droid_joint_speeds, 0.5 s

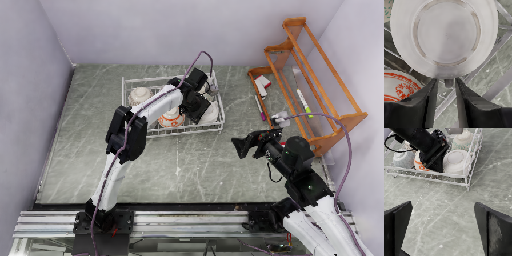R joints 26 29 32 -15 -4 14, 226 -172 250, 85 48 -20, 43 -87 -24, 91. L joints -36 131 113 -49 8 8, 395 -16 85, 23 -37 -90, -73 -68 9, 26. Camera -181 36 967, 52 -4 -85, -1 -100 4

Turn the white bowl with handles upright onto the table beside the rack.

[0.00, 0.00, 0.00, 0.00, 0.00, 0.00, 0.00, 0.00, 0.00, 0.00, -0.01, 0.01, 0.01, 0.72]
